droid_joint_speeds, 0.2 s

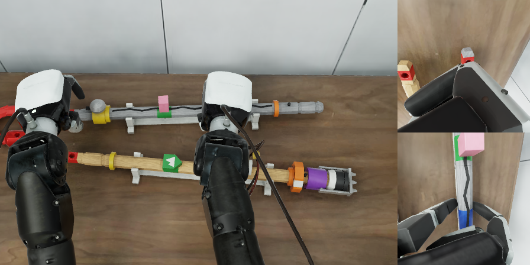R joints -52 20 -18 41 -108 19 24, 614 1 28, 15 15 -98, 99 2 15, 22, tips -1 136 179, -6 175 176, -16 123 109, -30 128 112, -51 130 118. L joints -40 2 19 11 88 9 -46, 593 235 67, 15 -36 -92, 99 6 14, 48, tips 50 127 169, 46 194 165, 39 129 100, 54 130 101, 76 130 103. Camera 150 8 844, 46 0 -89, 1 -100 0

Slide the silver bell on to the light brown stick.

[0.00, 0.00, 0.00, 0.00, 0.00, 0.00, 0.00, 1.00, 0.000, 0.000, 0.000, 0.000, 0.000, 0.000, 0.000, 0.000, 0.000, 0.000, 0.000, 0.000, 0.000, 0.000, 0.000, -0.07, -0.22, 0.14, 0.16, 0.20, -0.06, 0.16, 0.44, 0.000, 0.000, 0.000, 0.000, 0.000, 0.000, 0.000, 0.000, 0.000, 0.000, 0.000, 0.000, 0.000, 0.000, 0.000]
